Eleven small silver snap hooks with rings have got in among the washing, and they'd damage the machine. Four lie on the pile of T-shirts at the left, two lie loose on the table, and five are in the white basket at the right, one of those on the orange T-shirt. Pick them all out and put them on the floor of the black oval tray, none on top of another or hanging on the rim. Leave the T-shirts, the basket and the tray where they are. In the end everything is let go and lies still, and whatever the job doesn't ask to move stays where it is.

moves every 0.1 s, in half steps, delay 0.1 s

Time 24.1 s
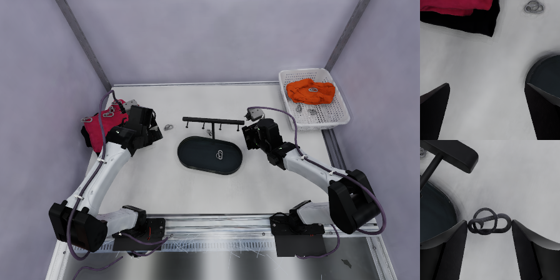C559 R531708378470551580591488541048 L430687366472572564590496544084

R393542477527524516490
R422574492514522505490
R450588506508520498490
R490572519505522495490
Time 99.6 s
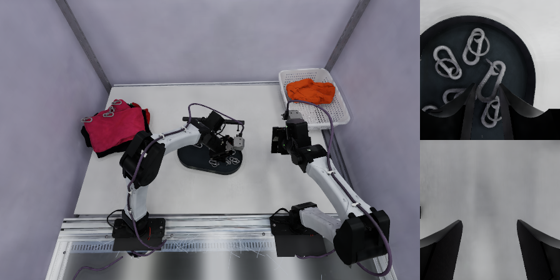C559 R565704368497569573600501503060 L512725363563577490490496401026

L500524475499488515490
L493530481499488513490
L488536486498490511490
L486536493499492506490
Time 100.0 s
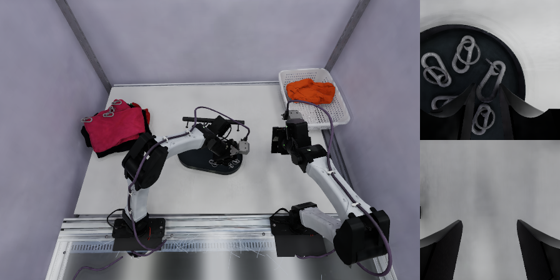C559 R565704368497569573600501503060 L514727360560580493493496400026

L482540494498494509490
L483534496498496507514
L487526497497498505508
L486524495497498505507
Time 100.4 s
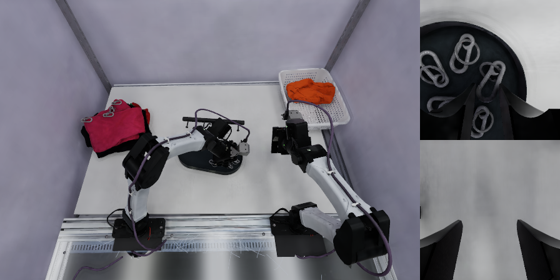C559 R565704368497569573600501503060 L514729360559580494495497400035

L486524493
L486524493497498505500
L486524493497498505500
L486522493497498505500
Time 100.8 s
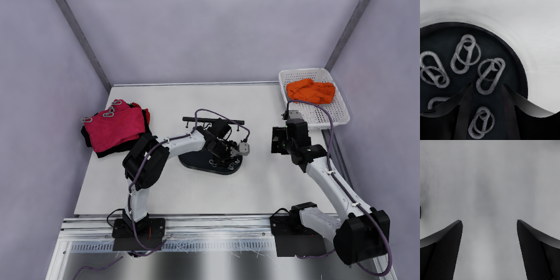C559 R565704368497569573600501503060 L513730360559581494495496400033

L491498498500498500500
L499474504505498497500
L489440505507500494500
L478410503508500492500
